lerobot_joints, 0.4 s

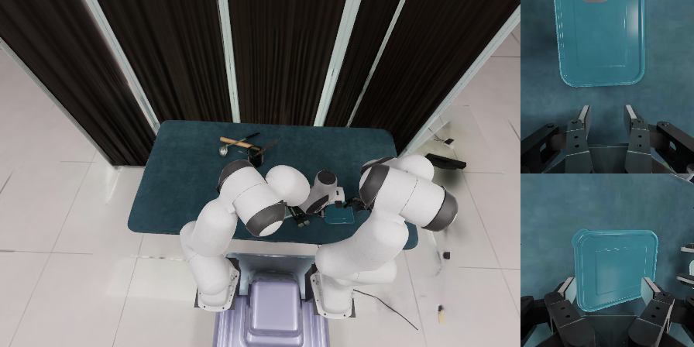R joints -5 5 -24 -153 37 135 70, 319 -362 55, -4 46 -88, -6 88 47, 72. L joints -58 21 2 -132 -10 158 -5, 302 -209 51, 0 -11 -99, -100 -4 0, 38. Camera -193 45 1229, 50 3 -86, 5 -100 -1
{"right_j1.pos": -5.4, "right_j2.pos": 5.2, "right_j3.pos": -23.8, "right_j4.pos": -153.2, "right_j5.pos": 36.7, "right_j6.pos": 135.3, "right_j7.pos": 69.7, "right_grip.pos": 84, "left_j1.pos": -58.2, "left_j2.pos": 21.4, "left_j3.pos": 2.0, "left_j4.pos": -131.6, "left_j5.pos": -10.4, "left_j6.pos": 157.9, "left_j7.pos": -4.9, "left_grip.pos": 45}

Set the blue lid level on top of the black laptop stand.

{"right_j1.pos": -5.5, "right_j2.pos": 5.1, "right_j3.pos": -23.8, "right_j4.pos": -153.2, "right_j5.pos": 36.7, "right_j6.pos": 135.3, "right_j7.pos": 69.7, "right_grip.pos": 84, "left_j1.pos": -58.0, "left_j2.pos": 22.9, "left_j3.pos": 1.7, "left_j4.pos": -130.1, "left_j5.pos": -11.0, "left_j6.pos": 158.6, "left_j7.pos": -5.1, "left_grip.pos": 45}
